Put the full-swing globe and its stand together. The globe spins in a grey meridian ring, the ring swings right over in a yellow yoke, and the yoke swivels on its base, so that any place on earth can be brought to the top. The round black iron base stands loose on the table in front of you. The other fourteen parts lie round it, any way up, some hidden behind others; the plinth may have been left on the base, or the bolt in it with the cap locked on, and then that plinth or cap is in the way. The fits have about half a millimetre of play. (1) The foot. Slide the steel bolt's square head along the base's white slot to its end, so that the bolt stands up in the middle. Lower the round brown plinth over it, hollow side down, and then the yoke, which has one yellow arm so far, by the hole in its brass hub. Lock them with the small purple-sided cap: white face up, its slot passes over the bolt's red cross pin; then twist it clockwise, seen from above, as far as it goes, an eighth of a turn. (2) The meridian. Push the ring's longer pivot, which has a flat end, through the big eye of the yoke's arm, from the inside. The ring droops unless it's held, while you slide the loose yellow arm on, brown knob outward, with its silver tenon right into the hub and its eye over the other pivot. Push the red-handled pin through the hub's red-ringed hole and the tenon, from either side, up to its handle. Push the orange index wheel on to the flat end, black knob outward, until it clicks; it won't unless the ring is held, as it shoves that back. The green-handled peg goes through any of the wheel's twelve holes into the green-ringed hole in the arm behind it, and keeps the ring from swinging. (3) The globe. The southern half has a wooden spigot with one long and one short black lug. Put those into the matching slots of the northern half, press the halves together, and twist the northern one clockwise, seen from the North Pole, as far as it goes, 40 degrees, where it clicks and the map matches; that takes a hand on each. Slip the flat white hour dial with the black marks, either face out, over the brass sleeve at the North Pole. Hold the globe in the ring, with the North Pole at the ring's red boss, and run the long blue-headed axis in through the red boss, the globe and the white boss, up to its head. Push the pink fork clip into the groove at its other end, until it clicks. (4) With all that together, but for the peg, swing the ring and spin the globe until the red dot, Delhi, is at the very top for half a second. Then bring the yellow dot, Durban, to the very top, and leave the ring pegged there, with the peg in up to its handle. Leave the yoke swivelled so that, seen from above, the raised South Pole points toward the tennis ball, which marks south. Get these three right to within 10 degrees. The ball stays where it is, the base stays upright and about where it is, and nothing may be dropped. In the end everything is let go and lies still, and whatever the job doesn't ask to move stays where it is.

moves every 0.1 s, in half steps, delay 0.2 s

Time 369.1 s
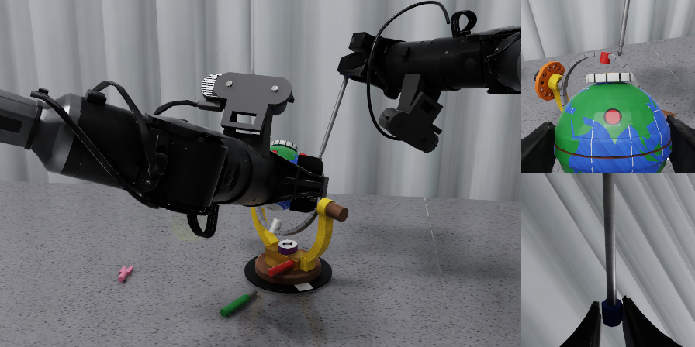C519 R527533458442516580425451455013 L504560416534535587593502462073

R496442484515504508490
R498436484515506508490
R500430484515504508490
R500428484515504508490
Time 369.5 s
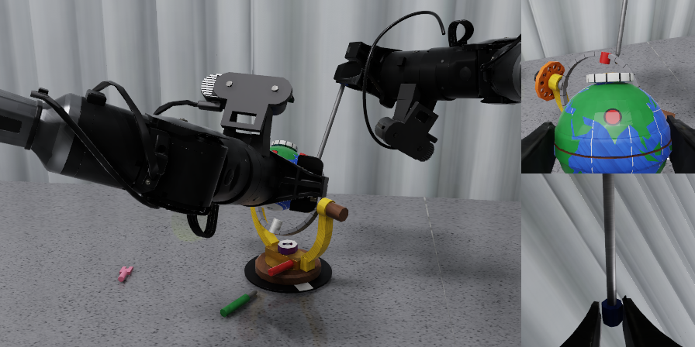C519 R526536458442516580425451455013 L504560416534535587593502462073

R500428482515504508490
R500426482515504508490
R502434482515502506490
R500450484510500503490
